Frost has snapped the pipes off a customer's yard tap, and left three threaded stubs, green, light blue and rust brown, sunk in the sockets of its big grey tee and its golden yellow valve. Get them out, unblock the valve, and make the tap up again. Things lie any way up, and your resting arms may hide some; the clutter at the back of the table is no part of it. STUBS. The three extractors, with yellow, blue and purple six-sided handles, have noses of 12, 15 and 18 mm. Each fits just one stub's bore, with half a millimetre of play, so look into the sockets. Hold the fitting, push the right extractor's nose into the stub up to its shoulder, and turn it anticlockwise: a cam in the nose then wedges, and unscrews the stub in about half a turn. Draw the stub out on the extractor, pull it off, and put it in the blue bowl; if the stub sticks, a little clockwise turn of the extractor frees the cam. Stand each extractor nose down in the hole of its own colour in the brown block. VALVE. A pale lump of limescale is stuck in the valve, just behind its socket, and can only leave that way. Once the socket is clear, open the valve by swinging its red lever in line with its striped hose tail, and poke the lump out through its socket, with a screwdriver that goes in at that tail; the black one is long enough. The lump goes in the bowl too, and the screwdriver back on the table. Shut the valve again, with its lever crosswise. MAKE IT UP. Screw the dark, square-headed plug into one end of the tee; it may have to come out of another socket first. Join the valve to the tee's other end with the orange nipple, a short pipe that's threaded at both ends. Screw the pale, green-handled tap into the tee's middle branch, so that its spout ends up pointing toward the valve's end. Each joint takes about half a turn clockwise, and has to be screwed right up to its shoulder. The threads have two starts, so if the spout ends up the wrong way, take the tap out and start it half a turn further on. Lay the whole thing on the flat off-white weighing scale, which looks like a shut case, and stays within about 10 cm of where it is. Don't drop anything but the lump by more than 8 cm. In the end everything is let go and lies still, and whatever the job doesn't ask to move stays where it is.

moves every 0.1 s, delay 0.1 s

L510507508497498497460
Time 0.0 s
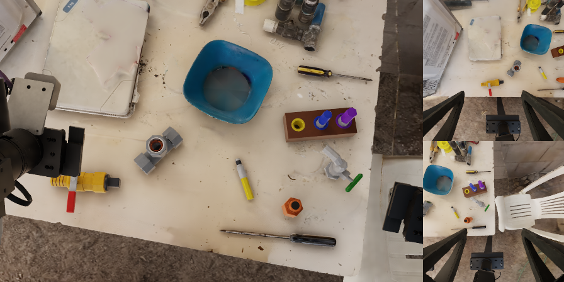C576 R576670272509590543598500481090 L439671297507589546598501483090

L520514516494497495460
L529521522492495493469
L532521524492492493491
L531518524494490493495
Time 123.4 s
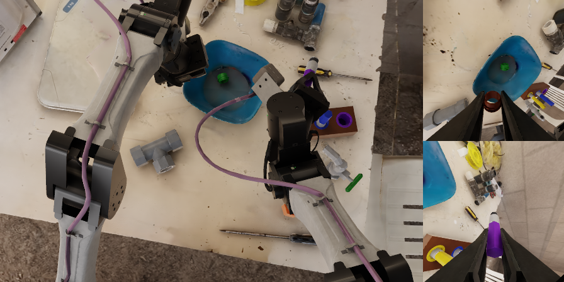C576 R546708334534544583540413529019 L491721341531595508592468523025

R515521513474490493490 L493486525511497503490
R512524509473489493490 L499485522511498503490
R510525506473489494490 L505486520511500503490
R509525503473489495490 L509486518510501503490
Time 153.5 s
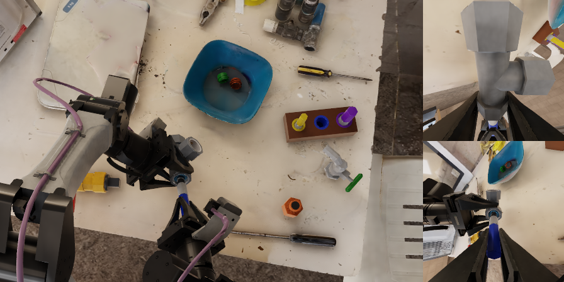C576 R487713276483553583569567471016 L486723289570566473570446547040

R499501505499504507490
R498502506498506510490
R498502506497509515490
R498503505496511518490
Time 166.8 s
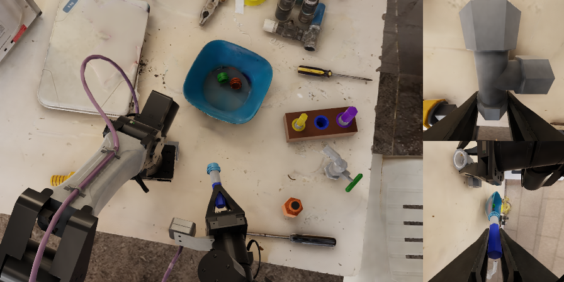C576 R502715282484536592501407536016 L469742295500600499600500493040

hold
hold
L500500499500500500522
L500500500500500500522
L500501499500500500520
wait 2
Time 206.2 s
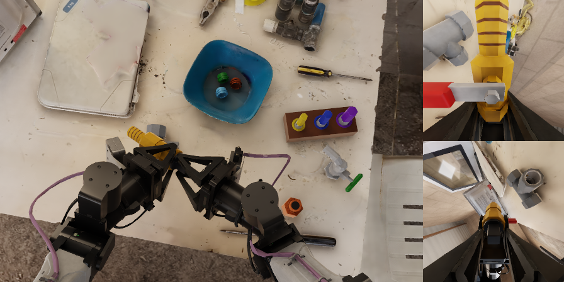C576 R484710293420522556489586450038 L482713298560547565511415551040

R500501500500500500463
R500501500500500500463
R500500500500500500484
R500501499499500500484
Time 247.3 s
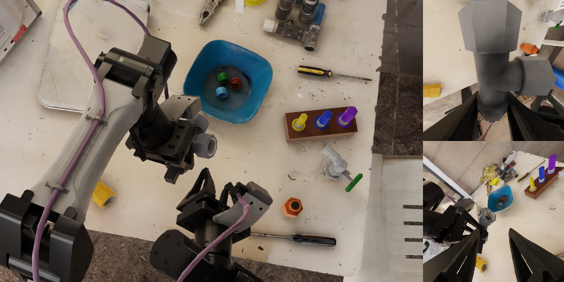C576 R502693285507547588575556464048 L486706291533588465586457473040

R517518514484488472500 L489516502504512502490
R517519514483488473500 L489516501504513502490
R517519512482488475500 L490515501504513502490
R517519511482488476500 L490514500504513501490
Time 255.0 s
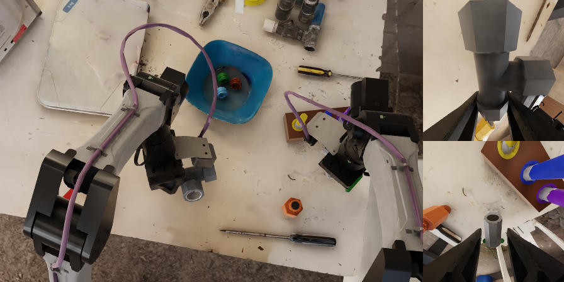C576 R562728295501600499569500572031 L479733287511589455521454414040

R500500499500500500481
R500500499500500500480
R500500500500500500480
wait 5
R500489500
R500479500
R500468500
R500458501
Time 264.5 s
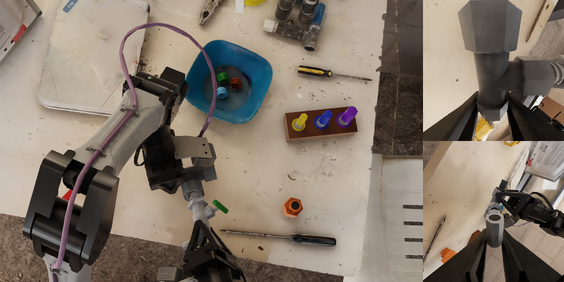C576 R495718266479545587451418530022 L479733287511589456522454414040

R499498502
R499498502
R499498502
R499498502
R499498502
R499498501
hold
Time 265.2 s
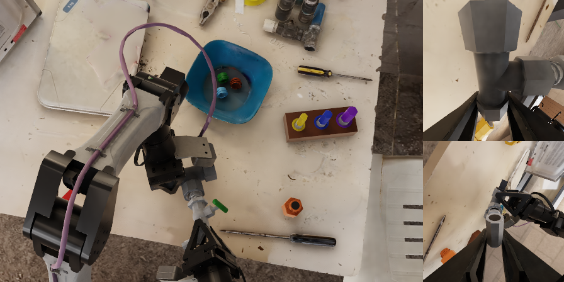C576 R495718266480545587451418531022 L479733287511589456522454414040

hold
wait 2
R499499501
R498499501
R497499503501501501490
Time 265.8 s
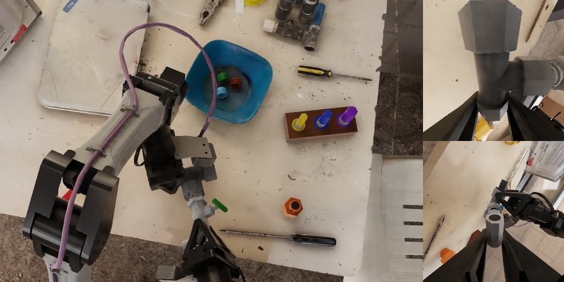C576 R495718267480545587451418531022 L479733287511589456522454414040

R497500504
R498500505501500500490
R498499505502498498490
R498500505503495492490
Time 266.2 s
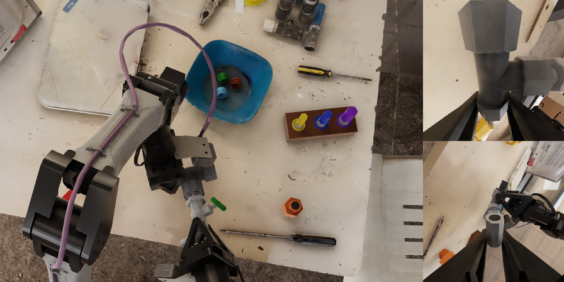C576 R494719267480545587450419530022 L479733287511589456522454414040

R498500505505493487490
R499501505505491483490
R499500505506490482490
R499500505506490481490
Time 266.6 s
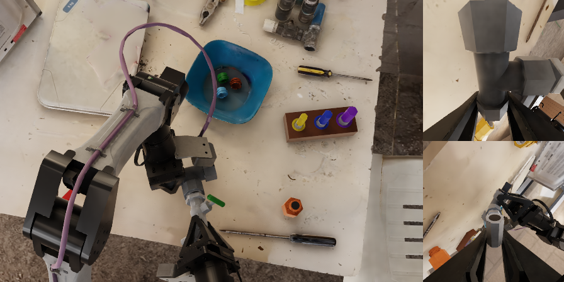C576 R494719268480545587438426524022 L479733287512589456522454414040

R499501505506489479490
R499501505506489479490
R499501505506489479490 L499499498
R499500505505491484490 L499498496
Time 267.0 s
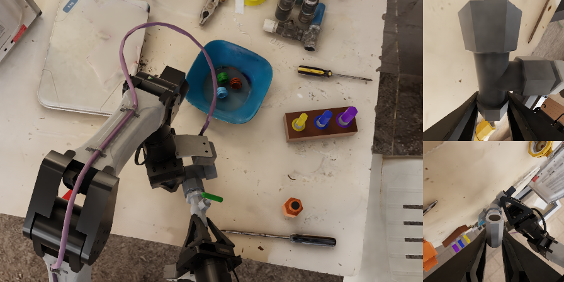C576 R494720269481545587422439514022 L479734288512590457521456413040

R499500504504493487490 L499498496
R499500504503495493490 L499498495497500500490
R500499504502497496490 L500497495497500500490
R500499503 L500498494497501500490
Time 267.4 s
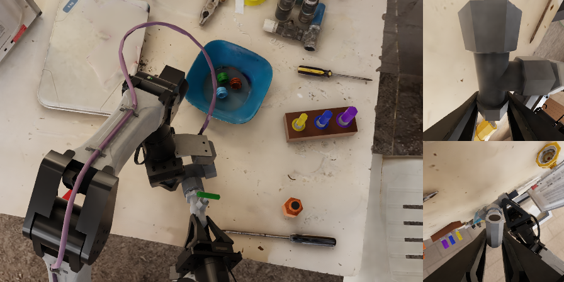C576 R494720270480545587414449506022 L479734289511590458522457413040

R500499503 L501498494497501500490
R500499503 L501498494497501500490
R500499503 L501497494497501500490
R500499503 L501498494497501500490
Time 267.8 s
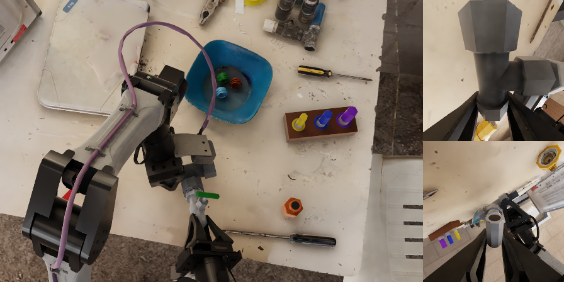C576 R494720270480545587413451505022 L479734289511590458522457413040

R500500502 L500498494497501500490
L500498493496501500490
L500498492496501500490
L500499492496500499490
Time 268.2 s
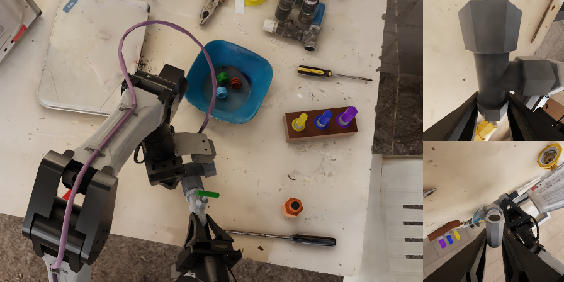C576 R494720270480544587413451505022 L479733290511591459522457412040

L501499492496500499490
L501499492496500499490
R500500500496509518490 L501499492496500499490
R500500500491518536490 L501499492496500499490
R500500501487526550490 L501499492496500499490
R500500501486530558490 L501499492496500499490
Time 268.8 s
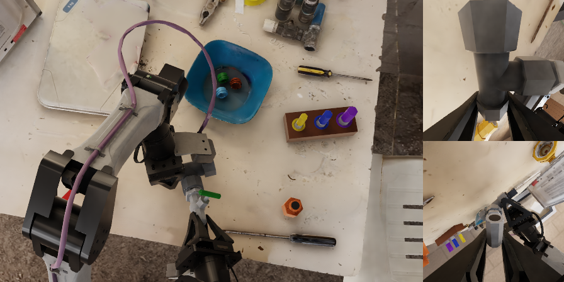C576 R494720270480545587423438514022 L479733290511591459522458412040

R500500501484532562490 L501499492496500499490
R500500501484533563490 L501499492496500499490
R500500502483534564490 L501499492496500499490
R500500502483534565490 L501499492496500499490
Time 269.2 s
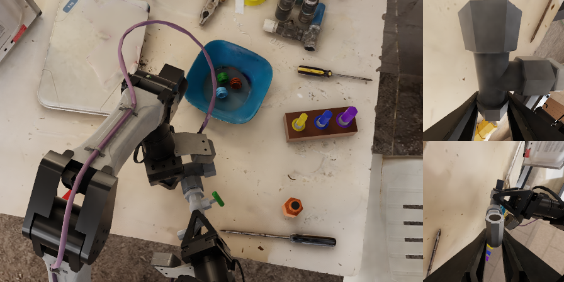C576 R493720271480544587482411541022 L479733289511590459521457412040

R500500502483534565490 L501499493496500499490
R500500502482534565490 L501500493496500499490
R500501502482534565490 L501500493497500499490
R500501502482534565490 L501500493497500499490
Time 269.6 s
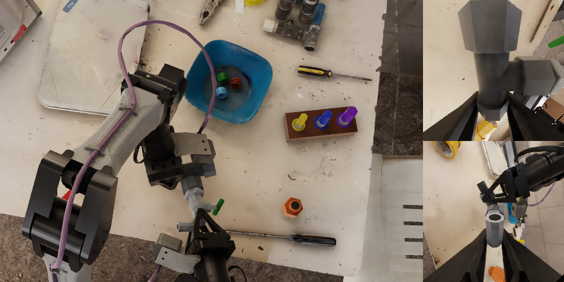C576 R493720271480545587540423549022 L479733289511590458522457412040

R500500501482534565490 L501500493497500499490
R500500501482533565490 L501500492497500498490
R500500501482533565490 L501501492498498495490
R500500502482533565490 L502502492498497493490
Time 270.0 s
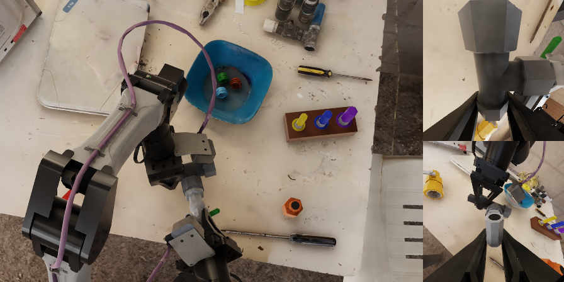C576 R493720271480546586588469537022 L479734289512590458521457412040

R500499502483534565490 L503501492499495490490
R502497503484536566490 L505499495501495489490
R503496504484537566490 L507498496502495488490
R503496505484537566490 L508498496502495487490
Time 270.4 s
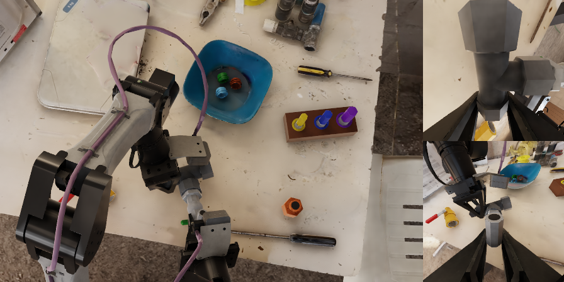C576 R492721271477548585593537504022 L478735288519589459523455414040

R504496505484537565490 L509499497502495486490
R504496504484537565490 L509499497502495486490
R505497504485537565490 L510498497503496486490
R505497505485537565490 L510498498503496486490
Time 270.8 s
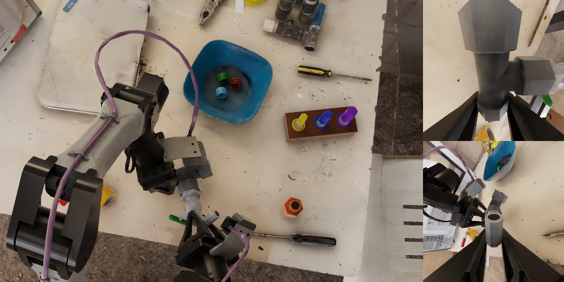C576 R492721271476548584553579470022 L478736287528588462524455414040

R505497505490528549490 L510497498503497488490
R505497505494520532490 L510497499502499491490
R506496506497515521490 L511496501503500492490
R507495506499512515490 L511495501503500492490
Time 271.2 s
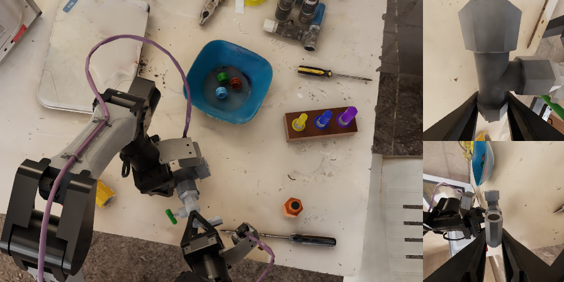C576 R492721270475548584522587457022 L477737286532587462525454415040

R507495506500511512490 L511495501503500492490
R507495506500510511490 L511495501503500492490
R506495506501509510490 L511495501503500492490
R507495506501509509490 L511495501503500492490
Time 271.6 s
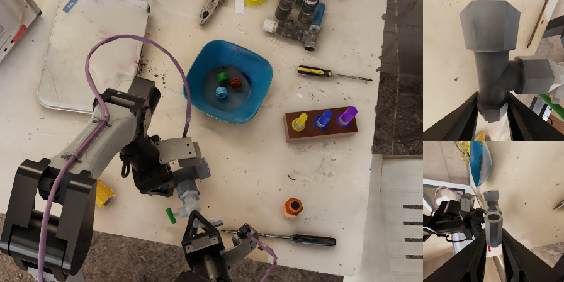C576 R492721270475548584517588455022 L477737286532587462525454415040

R506494506501509508490 L511495501503500492490
R506494506501508508490 L511495501503500492490
R506494506501508508490 L511495501503500492490
R506494506501508507490 L511495501503500492490
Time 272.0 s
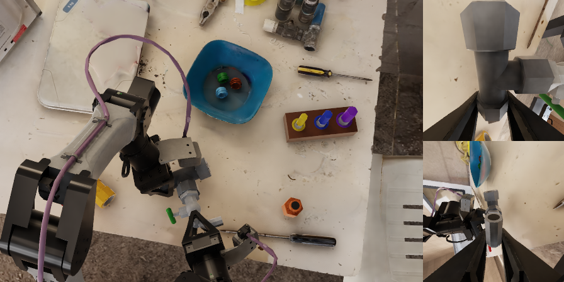C576 R492721270475548584516588455022 L477737286532587462525454415040

R506494506501508508490 L511495501503501492490
R506494506501508507532 L511495501503501492490
R506494506501508507532 L511495501503500492490
R506495506501507506525 L511496502503500493490
R504501499500503502500 L507498515508498495490
R503503497 L504501522511498497490
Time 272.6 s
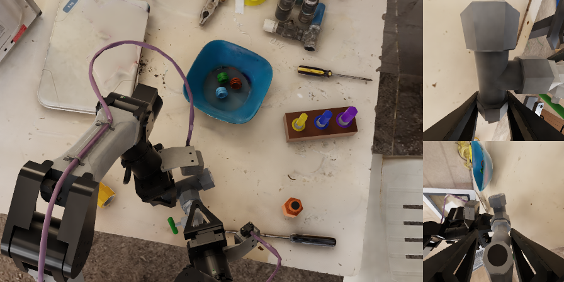C576 R493719273477544587506589456052 L479735281535582456521447418040

R503505496 L502503522510498498490
R503506496499500497500 L502505520509498499490
R503506497498499496500 L502505517507499499490
R504504494499499495500 L501504515506499500490
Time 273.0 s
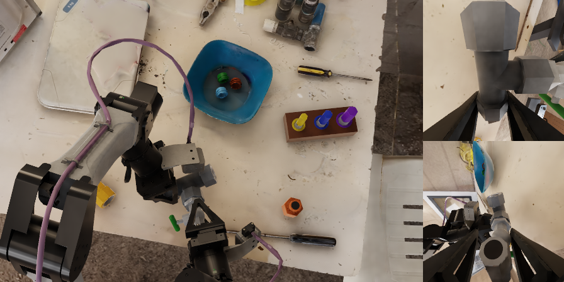C576 R493718273478543587503590456052 L480734283537583459520450416040

R504502491499498495500 L500503511504499500490
R505495481501496492500 L499502508503499501490
R508489472502495490500 L499501505
R512488467502494487500 L499501503
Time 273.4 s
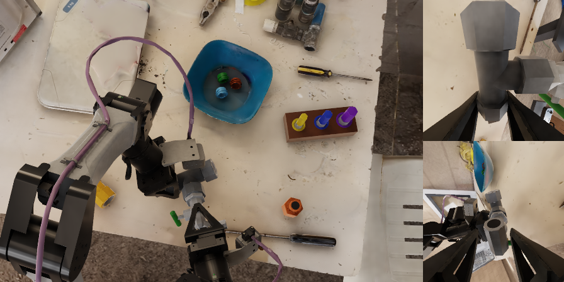C576 R493717270477544587507590457052 L481735285539585463520453414040

R517491468502495484500
R519499477501497484500
R518504484501499485500
R515507492500500488500 L498501500
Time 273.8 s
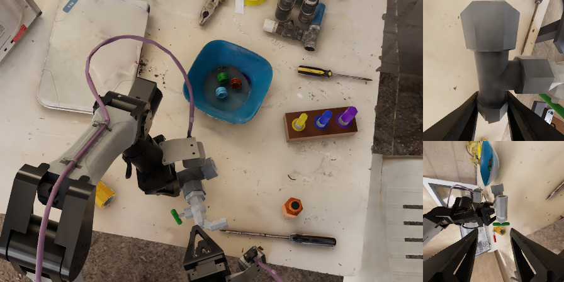C576 R494711261475543587517590460052 L481735286539585464520454413040

R510506495500500492500
R507504498500500495500 L496499505503504502490
R505503498500500497500 L494497510506507502490
R504502498 L489493518511511504490
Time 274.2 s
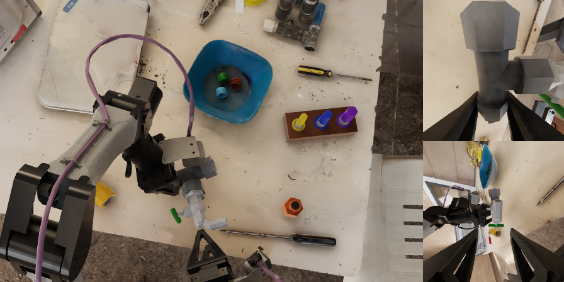C576 R496712260478544587522589460052 L480735287537586465520456412040

R503502498 L486490521513515505490
R503502499 L481488524515518507490
R502502499 L479486525516521509490
R502502499 L477492527517522510490
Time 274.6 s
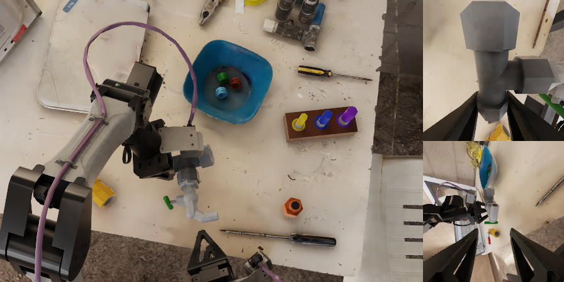C576 R497712259478545587523589460052 L478732296530592474511470405040

R501502500 L476497527517522512490
L475504528516522513490
L475509531516521513490
L477513534516520513490
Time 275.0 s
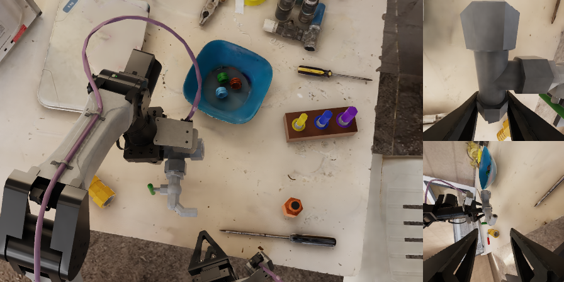C576 R497713259479545587524588460052 L472730303517597484494485401040

L479517533514518512490
L483517526511514510490
L488518519508510508490
L491518514506507506490
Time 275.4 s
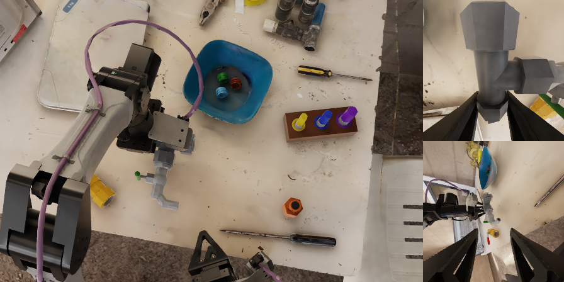C576 R497713259479545587524588460052 L468733310508600494481496402040

L493521510504505505490
L493522506502504505490
L493522502501503504490
L493521500500503504490
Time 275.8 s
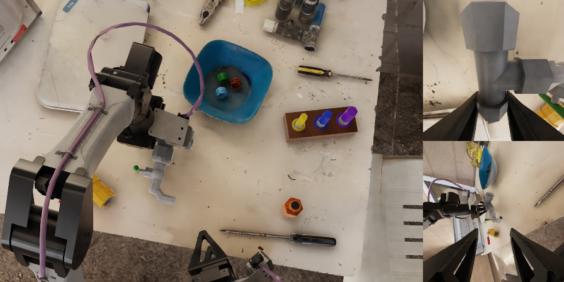C576 R497713259479545587524589460052 L468736314506600498477500403040

L493520499500502504490
L493519500500502504490
L493518499500501504490
L494517499500501504490
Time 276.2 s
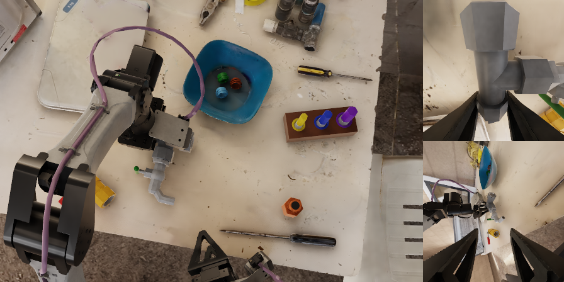C576 R497713259479545587524589460052 L468738314506600498476500403040

L494515499500501504490
L493513498500501504490
L493512498500501504490
L493512498500501504490
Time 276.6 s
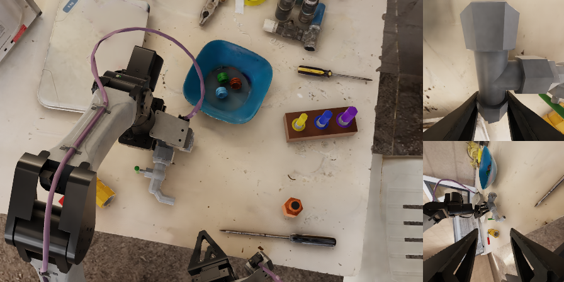C576 R497713259479545587524589460052 L467740314506600499476500403040

L494511498500501503490
L495510498499501503490
L496506499
L498503500
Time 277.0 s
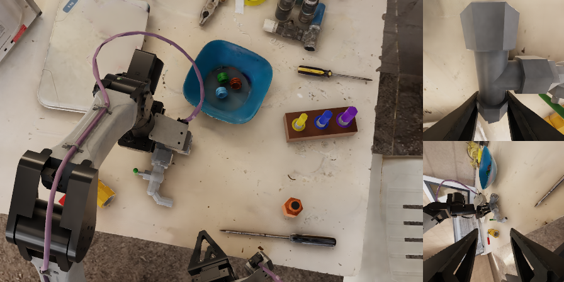C576 R497713259479545587524589460052 L466742313503600498476499403040

L498501501
L498501501
L498501501
L498501501
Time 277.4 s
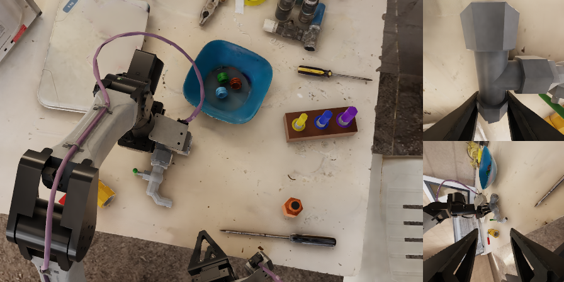C576 R497713259479545587524589460052 L466742313503600498475499403040

L499501501
L499501501
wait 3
L499501500500500500522
L499501500500500500522
L500501500500500500520
hold
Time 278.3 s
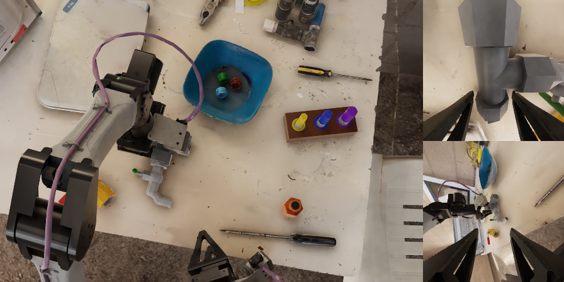C576 R497713259479545587524589460052 L465742313502600498475499403060

L503499500
L503499500
L503499500
L503499500
L502493500
L501486500
L500473500
L500461500501499499500
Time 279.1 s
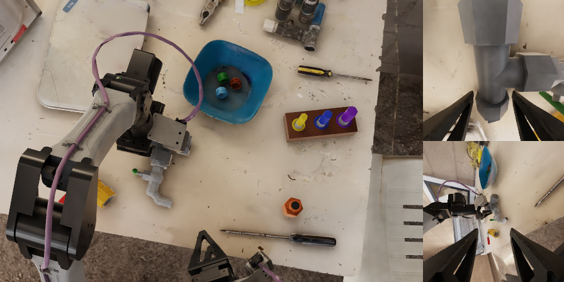C576 R497713259479545587524589460052 L465742314502600498476498403061

L499457496501494500500
L498458492501489501500
L497467487501482502500
L495476485500477503500
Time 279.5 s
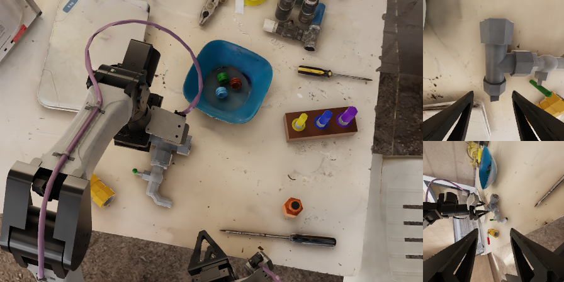C576 R497713259479545587524589460052 L465733314502600499480500402061

L494481484501473503500
L494484482501471503500
L493486480501470503500
L493486481502469504500
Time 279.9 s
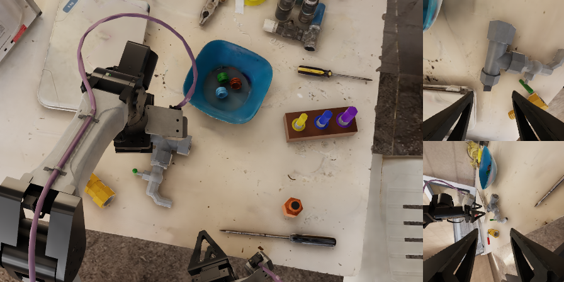C576 R497713259479545587524589460052 L464728311500600501503501400061

L493487482503469504500
L494487482503470503500
L493487483503470503500
L492487483504469503500
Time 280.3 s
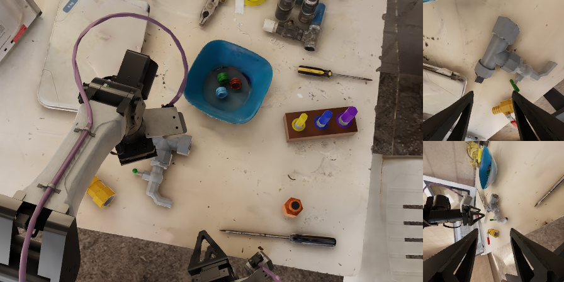C576 R497713259479545587524589460052 L463725307497600503530503405061

L492488483504469503500
L492489482504468503500
L492489483505469502500
L492490484505470502500
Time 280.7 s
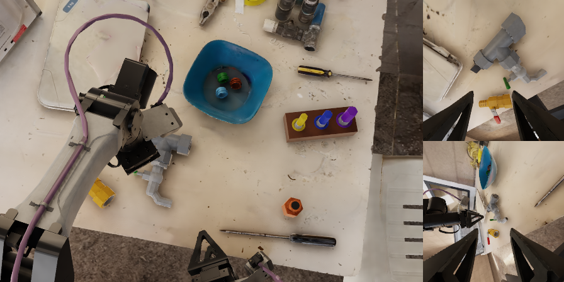C576 R497713259479545587524589460052 L461723303495600504555506417061

L492490484505470502500
L492490485506469502500
L491492484506469502500
L490493483506468502500
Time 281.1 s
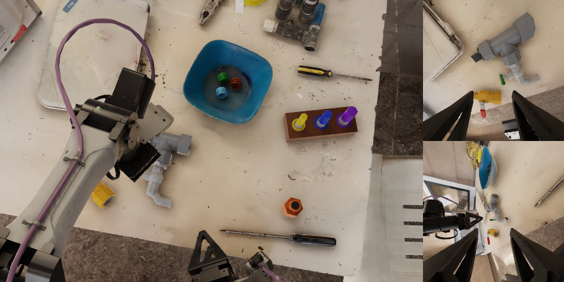C576 R497713259479545587524589460052 L460721299493600507575510435061

L490496484507468502500
L490498485507468502500
L491500486507469502500
L491501488508470502500
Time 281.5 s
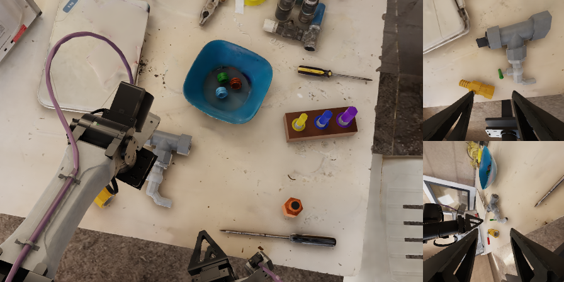C576 R497713259479545587524589460052 L458721294490599507590512459061

L491502489509469502500
L490502489510469501500
L490502491511469501500
L490502491512469501500
